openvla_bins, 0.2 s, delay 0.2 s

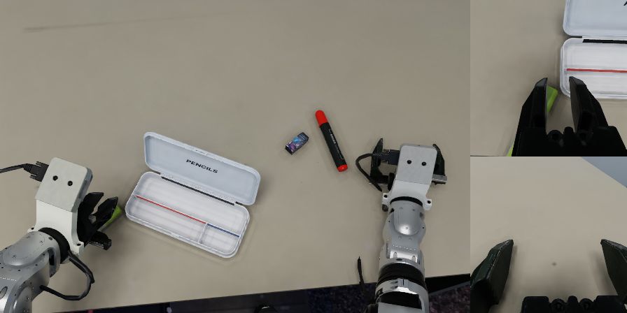R 308 -18 725, 24 -79 56, 96 12 -25, 83. L -197 66 619, 26 -39 88, 94 29 -15, 20. Camera 665, 0 -44 -90

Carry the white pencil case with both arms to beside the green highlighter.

128 128 128 128 128 128 255 133 128 129 122 129 132 62
